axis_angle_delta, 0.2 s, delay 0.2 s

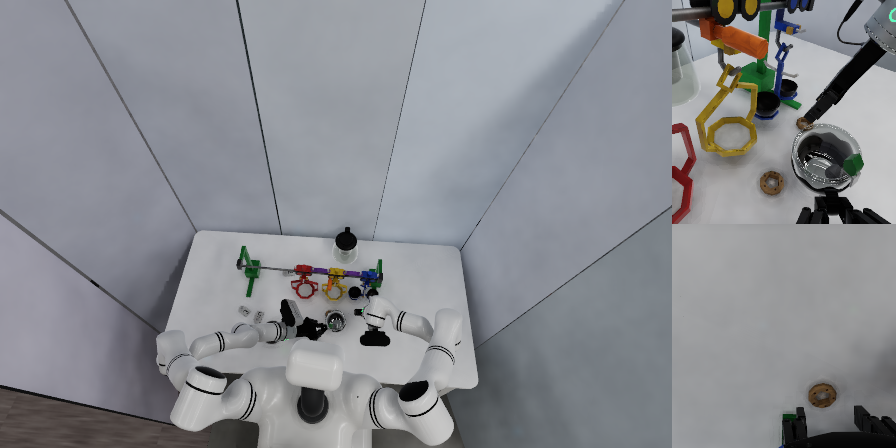R 375 -158 56, 35 1 -94, -4 100 0, 50. L 298 6 74, 29 -71 -64, -86 -49 14, 12. Camera -103 -35 1409, 54 1 -84, 6 -100 3

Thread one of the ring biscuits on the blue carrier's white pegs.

right gripper: 5.0
left position: 2.0 0.1 0.6; rotation: 0.56 -0.33 0.76 7.8; gripper: 0.0
